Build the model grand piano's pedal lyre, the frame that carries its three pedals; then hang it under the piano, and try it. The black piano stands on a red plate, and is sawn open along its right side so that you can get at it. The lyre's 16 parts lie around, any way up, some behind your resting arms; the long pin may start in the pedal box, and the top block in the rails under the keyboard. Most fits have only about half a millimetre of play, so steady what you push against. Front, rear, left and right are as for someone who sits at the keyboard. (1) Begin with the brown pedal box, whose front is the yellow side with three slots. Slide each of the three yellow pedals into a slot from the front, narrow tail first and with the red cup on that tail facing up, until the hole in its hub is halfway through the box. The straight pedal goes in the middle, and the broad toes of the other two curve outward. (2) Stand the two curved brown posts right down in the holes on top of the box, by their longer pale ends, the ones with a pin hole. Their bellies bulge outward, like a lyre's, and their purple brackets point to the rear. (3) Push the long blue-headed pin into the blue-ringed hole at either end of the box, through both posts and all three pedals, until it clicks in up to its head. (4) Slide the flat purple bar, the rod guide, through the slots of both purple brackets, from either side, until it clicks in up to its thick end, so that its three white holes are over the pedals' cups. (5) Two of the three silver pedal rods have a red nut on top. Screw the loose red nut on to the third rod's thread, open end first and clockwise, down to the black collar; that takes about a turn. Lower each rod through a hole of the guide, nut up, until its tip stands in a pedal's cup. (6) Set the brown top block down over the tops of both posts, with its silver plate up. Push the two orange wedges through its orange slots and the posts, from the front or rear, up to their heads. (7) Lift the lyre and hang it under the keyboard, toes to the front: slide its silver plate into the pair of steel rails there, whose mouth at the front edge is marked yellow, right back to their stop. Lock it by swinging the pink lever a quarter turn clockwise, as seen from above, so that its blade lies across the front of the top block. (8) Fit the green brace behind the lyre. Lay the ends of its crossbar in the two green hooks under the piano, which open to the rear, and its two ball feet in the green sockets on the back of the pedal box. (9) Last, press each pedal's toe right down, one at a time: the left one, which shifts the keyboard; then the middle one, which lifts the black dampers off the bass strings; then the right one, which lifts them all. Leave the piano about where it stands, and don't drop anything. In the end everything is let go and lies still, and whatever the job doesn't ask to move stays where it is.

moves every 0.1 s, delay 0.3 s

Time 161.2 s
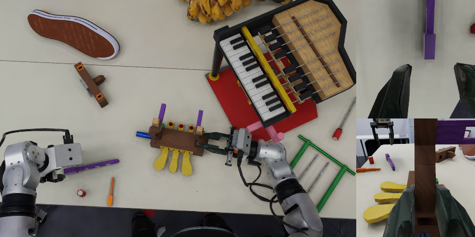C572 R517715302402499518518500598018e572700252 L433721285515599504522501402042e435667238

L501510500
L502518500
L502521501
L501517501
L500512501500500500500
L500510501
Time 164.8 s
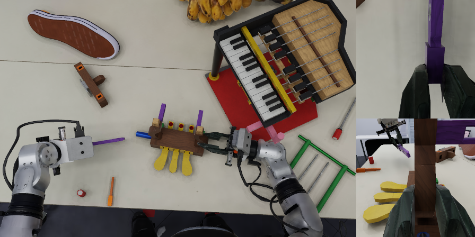C572 R517715302402499518518500598018e572700252 L439722301515591539514537408013e435670237

L511481522524506500490
L511480521524505501490
L510480520523505501490
L511480519523505501490
L510481519524505501490
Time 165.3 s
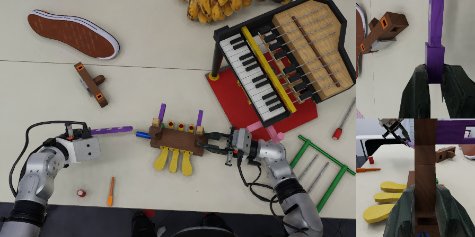C572 R517715302402499518518500598018e572700252 L444718309520575563509563423013e434670235

L511482518523506501490
L511482517523505501490
L509482517523505502490
L509482516523505502490
L508482515523505502490
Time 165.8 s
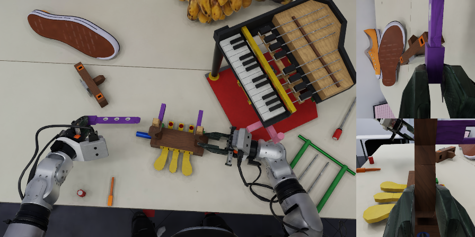C572 R517715302402499518518500598018e572700252 L449712317525548584504586450013e435674234

L508482514523505502490
L509484514522505501490
L508483513522504502490
L508485511522504502490
L507489506515503502490
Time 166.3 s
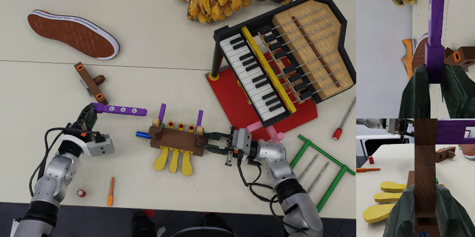C572 R517715302402499518518500598018e572700252 L454707323531520593502598478013e436681236

L507493502507502501490
L507495500
L509495499
L506496500
L503496500
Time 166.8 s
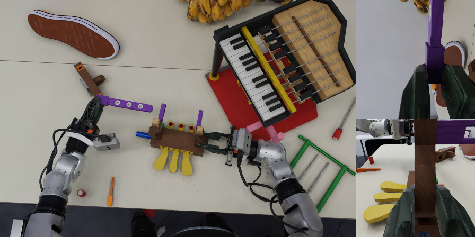C572 R517715302402499518518500598018e572700252 L458703326536500593500600500013e439686240

L500496501
L501495501
L500496501
L500496501
L500495501
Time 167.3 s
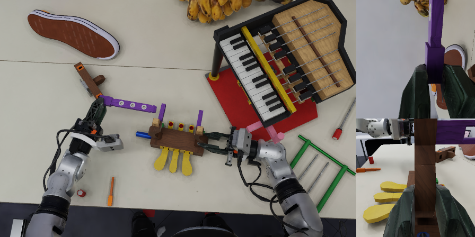C572 R517715302402499518518500598018e572700252 L459703326536500593500600500013e439686240

L500496501
L500497500
L499498500
hold
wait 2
L502500500
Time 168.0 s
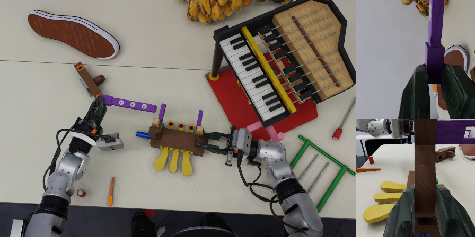C572 R517715302402499518518500598018e572700252 L460702326536500593500600500013e439686239

L505501500
L506501500
L504502499
L505503498
L507503498
L508502498
L510502498
L510502498
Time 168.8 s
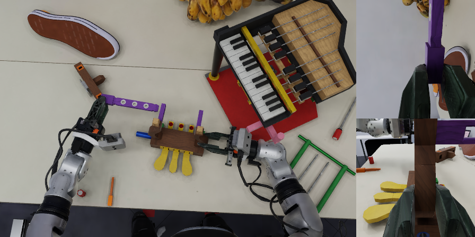C572 R517715302402499518518500598018e572700252 L461702326535499594500600501013e439687239

L509502498
L506502499
L506502499
L506502499
L505501499
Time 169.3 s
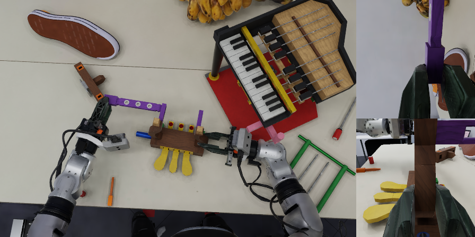C572 R517715302402499518518500598018e572700252 L463702326534499594500600501013e439687239

L505501499
L506501499
L505501499
L503501499
hold
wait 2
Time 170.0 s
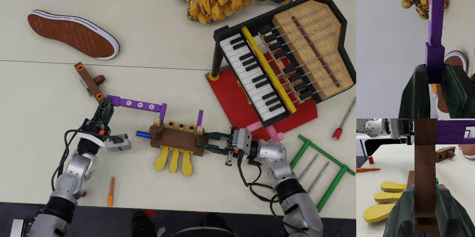C572 R517715302402499519519500598018e572700252 L464702325535500594500600500013e439687239

L507500499
L515500498
L522500496
L522499496
L522499496
L522500496500501501490
L521500497
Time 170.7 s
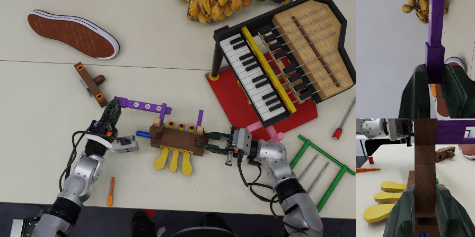C572 R517715302402499519519500598018e572700252 L471702324536499593501600500013e440689239

L518500497
L515500498
L509500498
L508500499
L508500499
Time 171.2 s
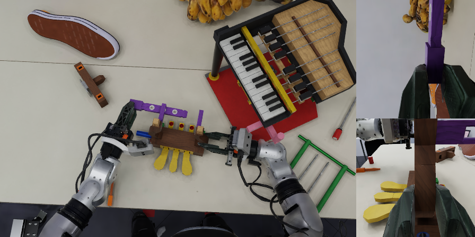C572 R517715302402499519519500598018e572700252 L479702323537499593501600500013e442692239

L509500499
L509500498
L509500498
L508500499
L505500499
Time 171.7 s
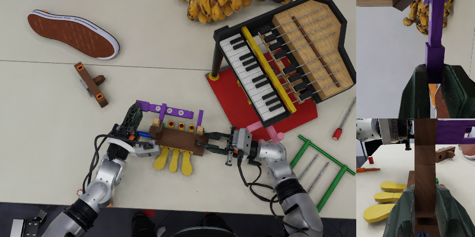C572 R517715302402499519519500598018e572700252 L482702322537499593501600500013e443693240

L502500500
hold
hold
L502500500
L504500499
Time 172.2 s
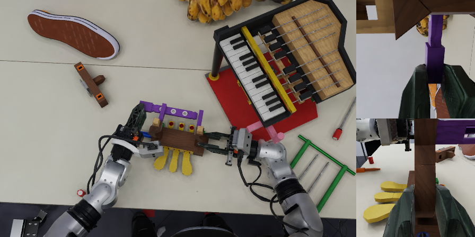C572 R517715302402499519519500598018e572700252 L484702322537499593501600500013e444694240

L506500499
L507500499
L507500499
L507500499
R497500498500499498490 L509500498
R494500497500497496490 L511500498
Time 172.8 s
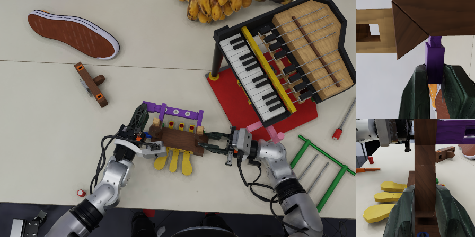C572 R517715302402499519519500598018e572700252 L486702321537500593500600500013e444695240

R492500495500495495490 L513500498
R490500494500494495490 L513500497
R490499493500494496490 L509500498
R491499494500495498490 L507500498
R492498494501496500490 L506500498
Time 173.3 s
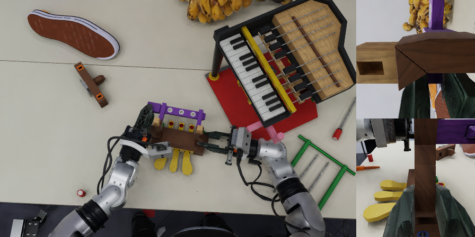C572 R517716303402503518518501598018e573699252 L489702321535500594500600500013e446696241

R492498494501496500490 L506500498
R492498494501496500490 L506500498
R492498494501496500490 L506500498
R492498494501496500490 L506500498
R494498496501498502490 L503500499
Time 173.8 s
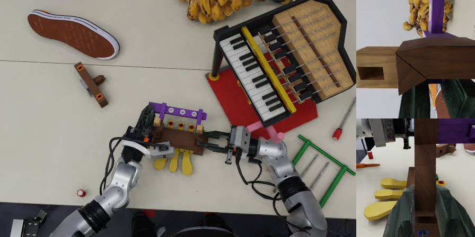C572 R517716303402505518518501598018e574698252 L490702321534500594499600501013e446697241

R497498497501499504490 L501500499
R499499499502501506490 L499500500
R501499500501502506490 L497501500
R500499500500501504490 L497501500
L497501500
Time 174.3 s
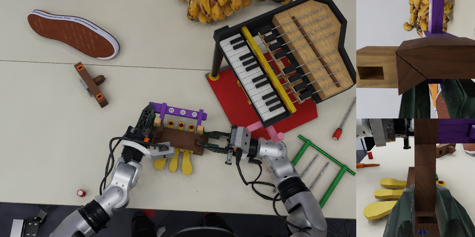C572 R517716303402504518518500598018e574699252 L490702321535500594499600501013e446697241

L497501500
L497501500
R498499499 L498501500
L498501500
hold
